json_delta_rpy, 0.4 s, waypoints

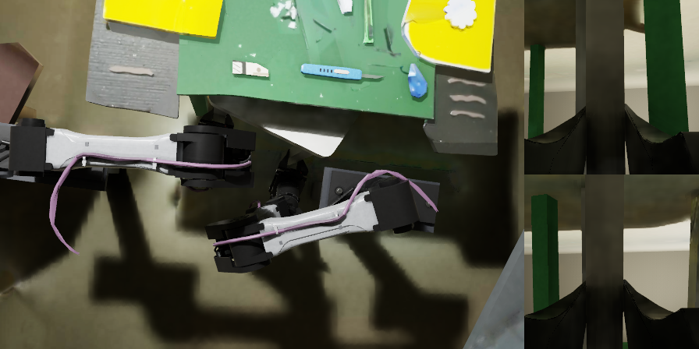R 76 -189 151, 66 -8 -74, 12 99 1, 30. L 152 19 224, 58 -5 -82, 12 99 2, 30. Camera -1 2 1374, 2 -9 -100, 13 -99 9

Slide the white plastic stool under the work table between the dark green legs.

{"right": {"position": {"x": 32.1, "y": -13.8, "z": 3.8}, "rotation": {"roll": -1.8, "pitch": -1.3, "yaw": 1.1}, "grip": 0.00}, "left": {"position": {"x": 25.0, "y": -10.1, "z": 2.7}, "rotation": {"roll": -1.0, "pitch": 0.0, "yaw": 0.5}, "grip": 0.00}}
